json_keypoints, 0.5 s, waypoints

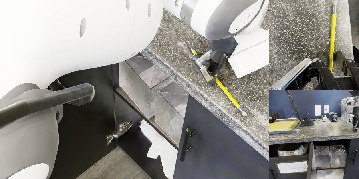R 755 38 12, 0 1 -100, -98 18 0, 31. Camera 306 -244 705, 36 43 -83, 77 -64 0
{"arm": {"points": [755.8, 37.2, 132.5, 780.7, 33.5, 12.4, 730.1, 42.9, 12.6]}}

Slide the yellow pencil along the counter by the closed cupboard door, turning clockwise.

{"arm": {"points": [756.6, 37.1, 132.9, 766.5, 36.4, 12.9, 746.8, 40.0, 12.9]}}
